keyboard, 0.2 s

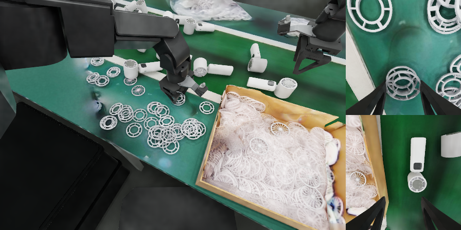R 361 308 348, 1 100 0, 39 0 92, 54. L 19 441 334, 8 99 -6, -63 1 -77, 49. Base. Camera 467, 0 86 50, 100 0 0

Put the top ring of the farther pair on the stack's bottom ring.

L> d2 f1 x5
